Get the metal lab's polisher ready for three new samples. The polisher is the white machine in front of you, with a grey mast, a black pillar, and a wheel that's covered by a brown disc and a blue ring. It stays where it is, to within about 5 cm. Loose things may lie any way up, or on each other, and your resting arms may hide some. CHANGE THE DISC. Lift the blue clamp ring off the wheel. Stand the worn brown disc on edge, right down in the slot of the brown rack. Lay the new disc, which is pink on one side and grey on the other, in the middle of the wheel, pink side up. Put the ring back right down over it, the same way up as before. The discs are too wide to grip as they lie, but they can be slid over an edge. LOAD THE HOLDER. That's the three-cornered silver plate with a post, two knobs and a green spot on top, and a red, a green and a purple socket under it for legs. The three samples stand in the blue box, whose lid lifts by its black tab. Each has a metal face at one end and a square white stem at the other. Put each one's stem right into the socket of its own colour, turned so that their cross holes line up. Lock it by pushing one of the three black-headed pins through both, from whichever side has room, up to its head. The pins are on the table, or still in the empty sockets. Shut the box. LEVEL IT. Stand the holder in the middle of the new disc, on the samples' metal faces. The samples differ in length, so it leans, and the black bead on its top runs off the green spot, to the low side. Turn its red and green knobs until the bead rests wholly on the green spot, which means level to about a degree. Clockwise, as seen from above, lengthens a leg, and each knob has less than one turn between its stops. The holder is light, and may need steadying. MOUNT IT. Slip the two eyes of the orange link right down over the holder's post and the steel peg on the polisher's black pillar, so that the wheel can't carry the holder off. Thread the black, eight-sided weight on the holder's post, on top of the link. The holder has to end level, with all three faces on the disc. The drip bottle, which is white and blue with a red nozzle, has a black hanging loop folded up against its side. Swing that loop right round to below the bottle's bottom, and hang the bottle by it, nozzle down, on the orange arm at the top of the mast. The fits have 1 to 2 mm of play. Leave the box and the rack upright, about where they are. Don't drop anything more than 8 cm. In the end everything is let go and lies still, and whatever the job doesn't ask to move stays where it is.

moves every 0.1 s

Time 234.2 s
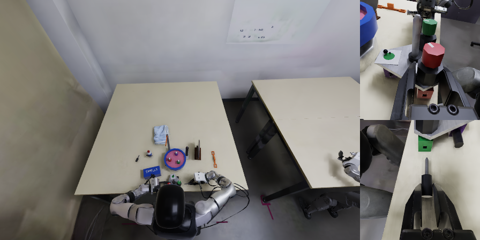C552 R520765317417554488484497599014e567708296 L487755311596520518519496402029e419721278

R544475509512509508490
R544479523512513506490
R535483535510515503490
R519490548503516500490
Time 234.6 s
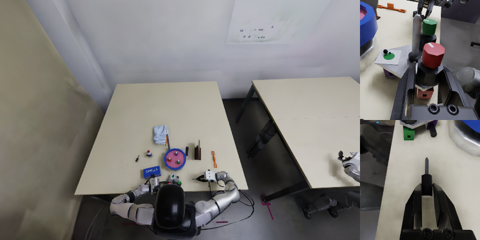C552 R533760323414550504497487599014e570708291 L487755311596520518519496402029e419721278

R508496554498517498490
R488503558490517497490
R477506559486516496490
R479514541487512498490
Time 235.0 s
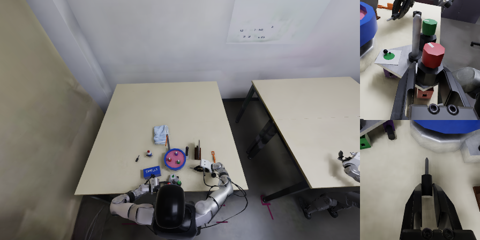C552 R528761343417554514515498599014e563711300 L487755311596520518519496402029e419721278

R490520525492508498490
R500513513498505499490
R501503509
R503496506
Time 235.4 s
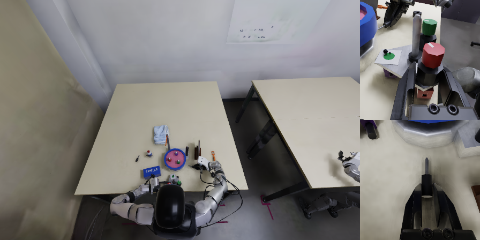C552 R527766346419556515520503598014e558716303 L487755311596520518519496402029e419721278

R500497503
R500497503
R500497503
R500497503
R500497503
R500497504
R500497503
R500497503
R500497503
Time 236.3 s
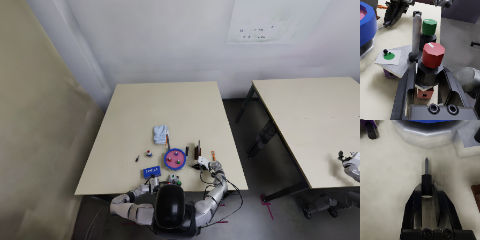C552 R527766346419556515520503598014e558716303 L487755311596520518519496402029e419721278

R499498503
R500497503
R500497503
R500498503
R500498503
R499497503
R499497504
R499498503
R499497503
R500497504
R499497503
R499497504
R500497503
R500500503
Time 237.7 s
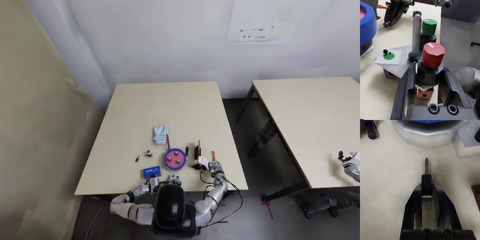C552 R527766346419556515520503598014e558716303 L487755311596520518519496402029e419721278

R499503503
R500503504
R500503504
R500504504
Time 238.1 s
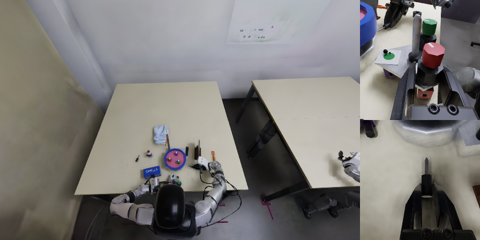C552 R527767347418555515520502598014e557718303 L487755311596520518519496402029e419721278

R500500500500500500490
R500500500500500500490
hold
hold
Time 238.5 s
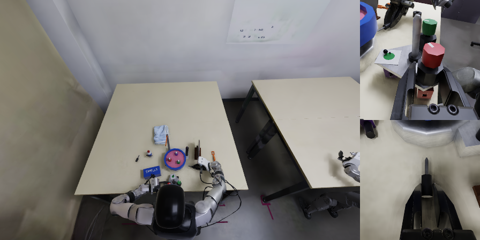C552 R526767347418555515520502598014e557718303 L487755311596520518519496402029e419721278

hold
hold
hold
hold
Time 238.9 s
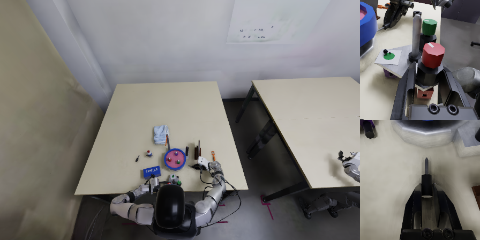C552 R526767347418555516520502598014e557718303 L487755311596520518519496402029e419721278

R500500500500500499516
R500500500500500499516
R500500500500500500513
hold
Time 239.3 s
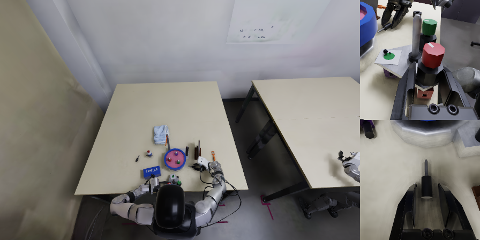C552 R526767347418555516520501598028e557718303 L487755311596520518519496402029e419721278

hold
hold
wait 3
R503497499
R506493498
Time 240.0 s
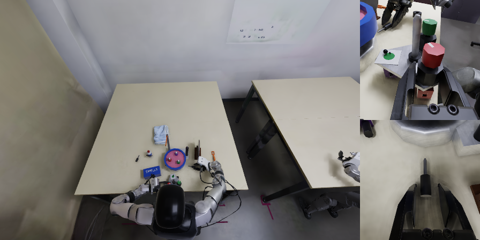C552 R527767347418555516521501598028e557718303 L487755311596520518519496402029e419721278

R509480493503497503500
R509468490507493505500
R497460482514486511500
R482457476519481515500
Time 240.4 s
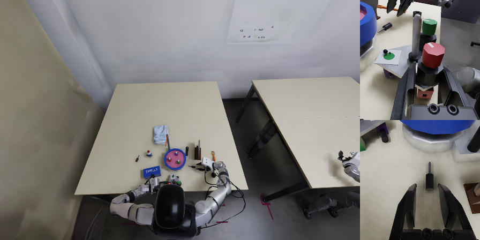C552 R530757343413548515514494599028e562713300 L487755311596520518519496402029e419721278

R467465472518479517500
R461474471514479516500
R454491474505481510500
R453504478499484505500
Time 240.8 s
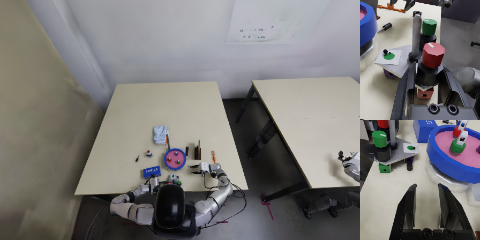C552 R520750335406533502496482598028e564712299 L487755311596520518519496402029e419721278

R455517482492487498500
R460525485488491494500
R472522491489495493500
R481518494491496493500
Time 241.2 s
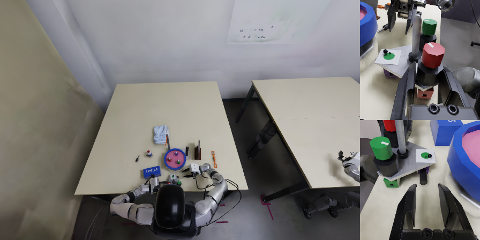C552 R505758329408536486483496598028e558715304 L487755311596520518519496402029e419721278

R490510497495498496500
R494505499498499497500e498504500
R495504500499499497500
R493503500499498497500
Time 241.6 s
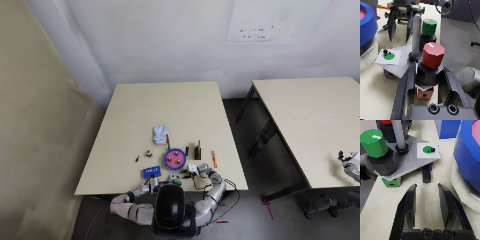C552 R503762329410540483482502598028e556716304 L487755311596520518519496402029e419721278

R493501500
R496498501
R497497501
R497496501
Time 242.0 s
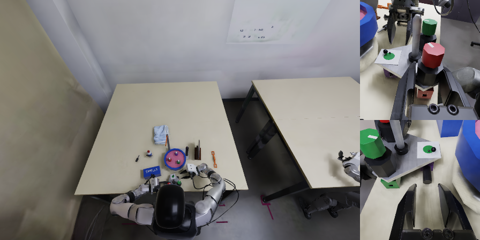C552 R503762329411541482482503598028e556716305 L487755311596520518519496402029e419721278

R497496501
R497496501
R497496501
R497496500
R496496500
R497497500
R498497501
R497497500
R497497500
R498497500
R498497500
R498497500
R498497500
R498497500
R497497500
R497497500
R498497500
R498497500
R498497500
R498497499
R498497500
R498498500
R498498500
R493501499502499502500
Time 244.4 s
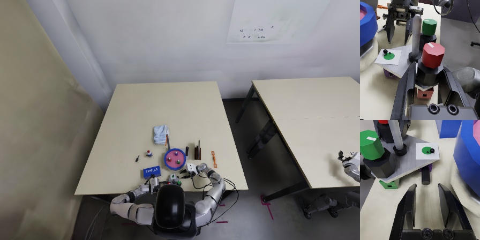C552 R502762329411541482482502598028e555716305 L487755311596520518519496402029e419721278

R488504498504499502500
R487506498504499502500
R489507498
R491507498
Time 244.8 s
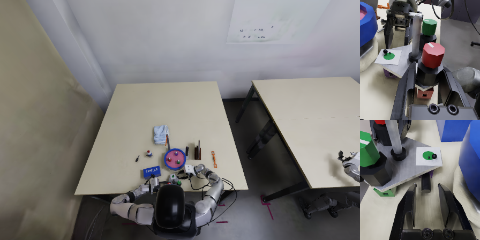C552 R498764328410540483481499598028e553718306 L487755311596520518519496402029e419721278

R494506498
R496505498
R495506498
R494506498
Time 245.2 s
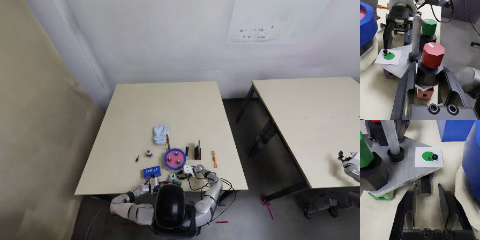C552 R496766328410540483481498598028e552719306 L487755311596520518519496402029e419721278

R494506498
R497504498
R499503498
R500502498
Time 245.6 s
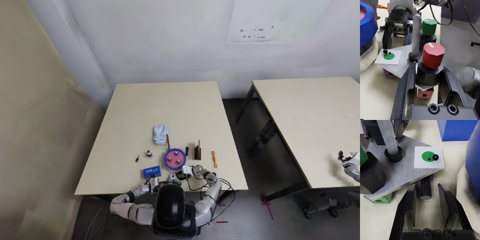C552 R495767328410540483481498598028e551720306 L487755311596520518519496402029e419721278

R500501498
R499501498
R499501498
R500501498
R500501498
R500501498
R500501498
R500501498
R500500498
R499500498
R500500498
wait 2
R500501499500500500472
R500501499500500500472
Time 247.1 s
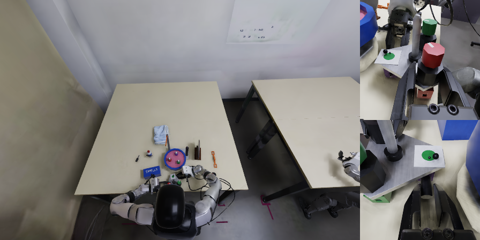C552 R495767328410540483481498598016e551720306 L487755311596520518519496402029e419721278

R500500499500500500485
R500500499500500500488
R500500499500500500488
R500500499500500500488
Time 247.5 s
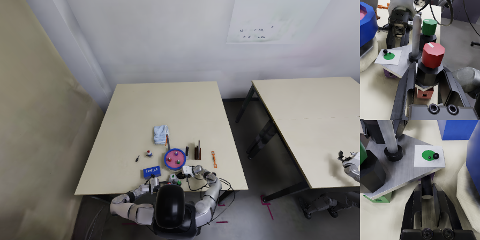C552 R495767328410540484481498598014e551720306 L487755311596520518519496402029e419721278

hold
hold
hold
hold
hold
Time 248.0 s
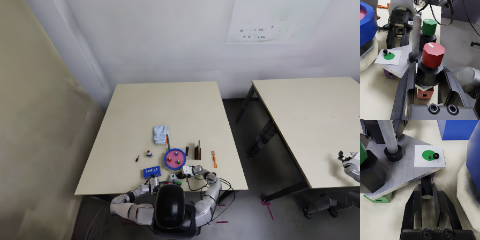C552 R495767328410540484481498598014e551720306 L487755311596520518519496402029e419721278

hold
R504500500
R508500501
R512500503
R515500504
R512500504
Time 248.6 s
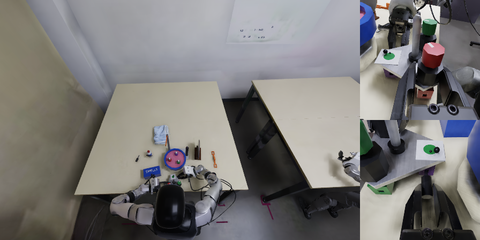C552 R498767328410540482480498598014e552721305 L487755311596520517518496402029e419721278

R510500504
R509500504
R511500504
R508500503
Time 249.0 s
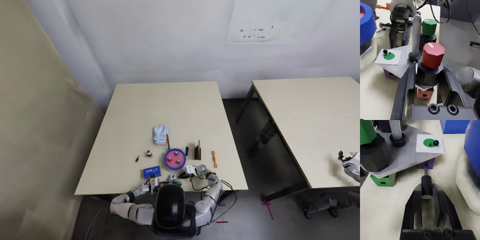C552 R501767328410540482480498598014e552721305 L487755311596520517518496402029e419721278

R508500504
R508500504
R509499504
R506499504
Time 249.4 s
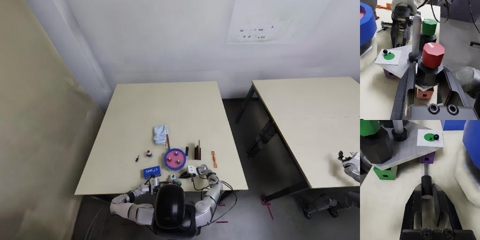C552 R503767329410540482479498598014e553722304 L487755311596520517519496402029e419721278

R504499503
R502499503
R501499503
R501499503
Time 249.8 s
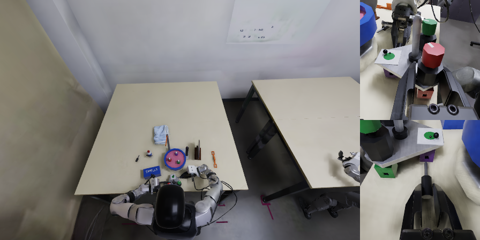C552 R504767329410541482480498598014e553722304 L487755311596520518519496402029e419721278

R501499503
R500499502
R500499502
R500499502
R500500502
R500500502
R500499502
hold
R500499502
R500499502
R500499502
R500499502
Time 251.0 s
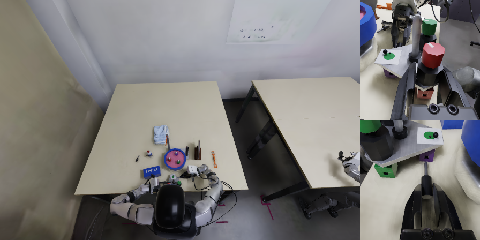C552 R504767329410540482480498598014e553722304 L487755311596520518519496402029e419721278

hold
hold
hold
hold
hold
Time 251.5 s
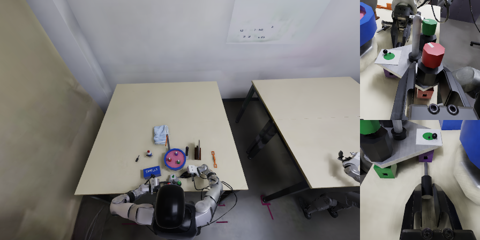C552 R504767329410540483481498598014e553722304 L487755311596520518519496402029e419721278

hold
R506495501
R511489502
R528486501499504496490
R541485500498507494490
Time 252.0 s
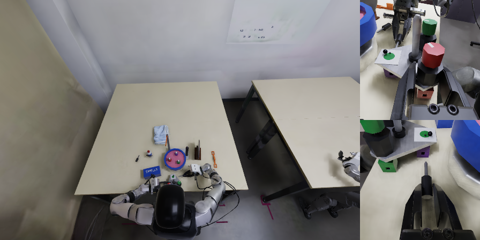C552 R509764330410541486483498599014e556719303 L487755311596520518519496402029e419721278

R551488496498509492490
R549491493497509493490
R531502494498506495490
R514513496499502498490
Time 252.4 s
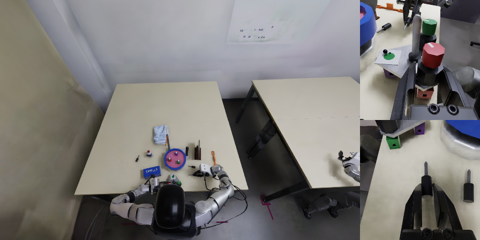C552 R526762330413549496496501600014e565713297 L487755311596520518519496402029e419721278

R503514497
R503506500
R502499501
hold
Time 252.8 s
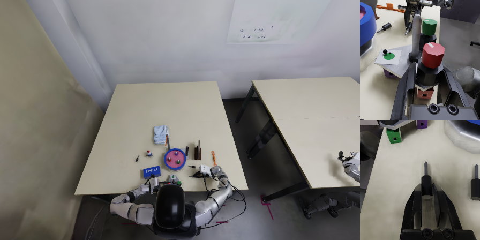C552 R527765329413550495496502600014e564715298 L487755311596520518519496402029e419721278

R500502500
R500505500
R501506500
R501506500
R501507501
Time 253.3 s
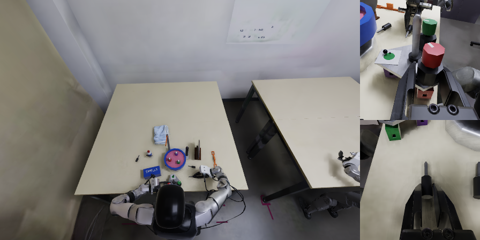C552 R527767329413550495495502600014e563717298 L487755311596520518519496402029e419721278

R500507500
R501507500
R500500500
R500500500500500500490
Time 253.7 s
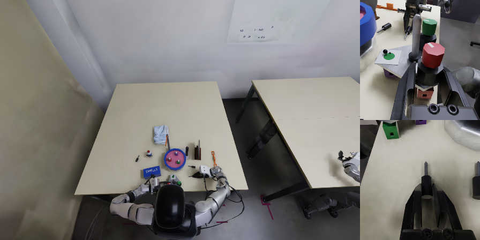C552 R527767330413549496496500600014e562719298 L487755311596520518519496402029e419721278

R500501498
R500502497
hold
hold
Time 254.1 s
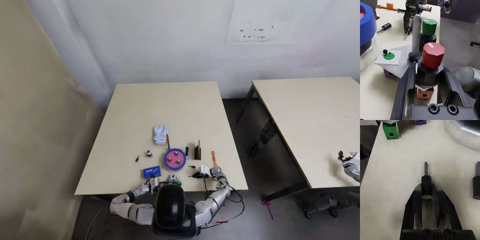C552 R526767330413549496496500600014e562719298 L487755311596520518519496402029e419721278

R500501499500499500532 L500500500500500500515
R500501499500499500532 L500500500500500500515
R501501499500500500525 L500499500500500500513
R501500500500500500506
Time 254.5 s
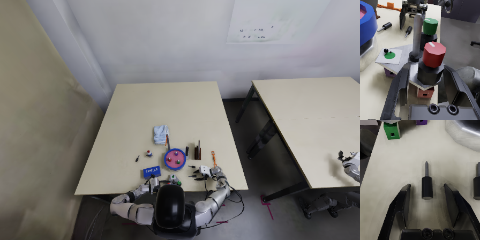C552 R526767330413549496495500600044e562719298 L487755311596520518519496402042e419721278

hold
hold
hold
hold
